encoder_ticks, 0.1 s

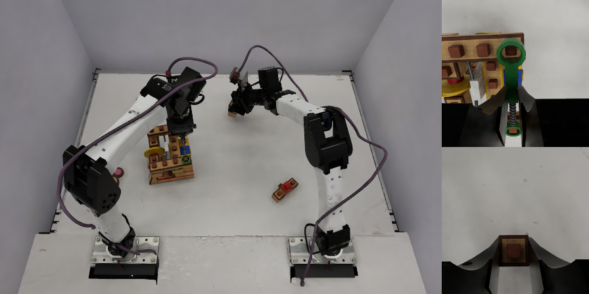R joints 18 129 93 -4 -37 -24, 510 -35 86, 37 78 -50, 90 -43 -1, 31. L joints -33 99 96 -68 -16 -37, 316 133 206, 41 8 -91, 18 -98 0, 13. Camera -167 21 965, 49 -1 -87, 0 -100 1
2249,3515,3108,2004,1622,1779,31,1670,3169,3145,1270,1866,1625,13

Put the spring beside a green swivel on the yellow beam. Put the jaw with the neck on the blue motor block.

2249,3515,3108,2004,1622,1779,0,1668,3167,3140,1265,1865,1620,0
